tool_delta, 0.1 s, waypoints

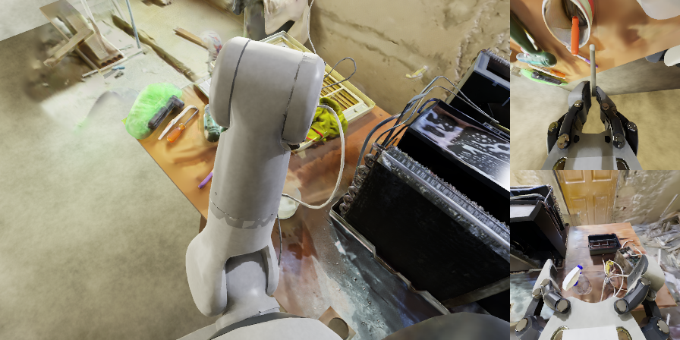R 601 464 -227, 78 27 57, 59 1 -81, 126. L -31 692 523, -37 93 7, 10 12 -99, 7. Camera 865, 0 83 56, 100 0 0

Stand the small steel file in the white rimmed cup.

L515479495506486508493
